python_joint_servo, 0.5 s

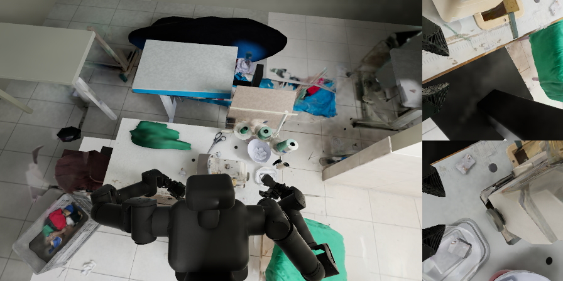R joints 54 -35 -15 -134 13 41 48, 171 -331 136, 22 27 -94, 77 -64 0, 42. L joints -21 60 -76 -105 -14 -2 -47, 134 146 58, -31 -44 -84, -83 57 1, 41. Camera 16 -14 1451, 34 0 -94, -2 -100 -1
right.servo_j([0.936, -0.617, -0.265, -2.338, 0.228, 0.714, 0.839])
right.gripper.move(0.042)
left.servo_j([-0.373, 1.056, -1.329, -1.829, -0.245, -0.032, -0.824])
left.gripper.move(0.041)

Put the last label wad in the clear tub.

right.gripper.move(0.043)
left.servo_j([-0.430, 1.024, -1.281, -1.624, -0.285, -0.273, -0.912])
left.gripper.move(0.040)
